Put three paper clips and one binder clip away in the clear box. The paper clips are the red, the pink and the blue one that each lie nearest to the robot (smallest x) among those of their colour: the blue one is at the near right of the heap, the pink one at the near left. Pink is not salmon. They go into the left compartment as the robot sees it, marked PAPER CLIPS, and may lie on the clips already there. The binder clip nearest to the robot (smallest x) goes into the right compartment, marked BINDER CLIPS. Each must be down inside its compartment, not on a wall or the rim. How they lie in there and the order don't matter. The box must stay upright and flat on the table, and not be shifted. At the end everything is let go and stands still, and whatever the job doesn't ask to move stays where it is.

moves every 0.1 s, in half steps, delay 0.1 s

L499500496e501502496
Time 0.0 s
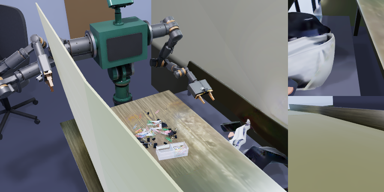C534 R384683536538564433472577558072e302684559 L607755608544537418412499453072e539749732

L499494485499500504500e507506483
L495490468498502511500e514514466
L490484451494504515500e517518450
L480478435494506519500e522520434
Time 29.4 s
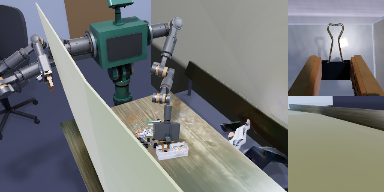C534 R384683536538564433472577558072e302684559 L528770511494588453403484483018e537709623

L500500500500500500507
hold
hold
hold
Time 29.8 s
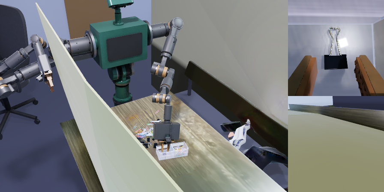C534 R384683536538564433472577558072e302684559 L528770511494588453403484483025e537708623

hold
L500488500
L500476500
L498472501
L498472501
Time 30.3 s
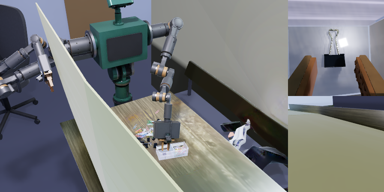C534 R384683536538564433472577558072e302684559 L528766512494588453403484483025e536708623

L499482498
L499482498500500500494
L500476500500500500494
L500472500
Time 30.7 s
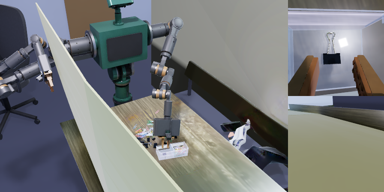C534 R384683536538564433472577558072e302684559 L528761511494588453403484483020e536707622

L500480500
L499492498
hold
hold
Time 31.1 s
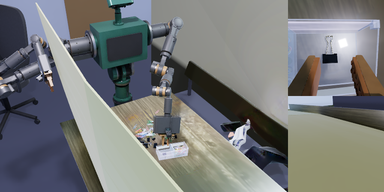C534 R384683536538564433472577558072e302684559 L528758511494588453403484483020e536707622

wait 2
L492502507502502499500e500500500
L473506526508508497500e497506503
L448512551515516495500e492514507
L425514578521524493500e486520513
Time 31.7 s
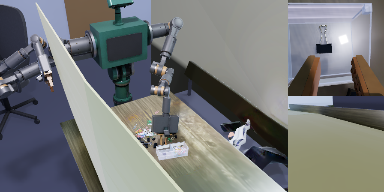C534 R384683536538564433472577558072e302684559 L522759517493591459402487488020e535709623

L409516600525530492500e482526517
L397516619528536490500e479528520
L399514631528538489500e475526521
L405508638527540487500e476528523
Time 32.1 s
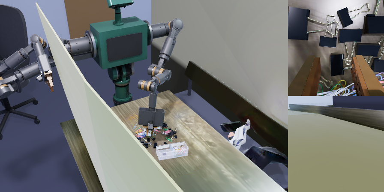C534 R384683536538564433472577558072e302684559 L501762543493598481401495512020e531714627

L417504636525540487500e475524521
L438500618521534489500e477520520
L454498594516528490500e482516517
L472498556509516495500e489508510
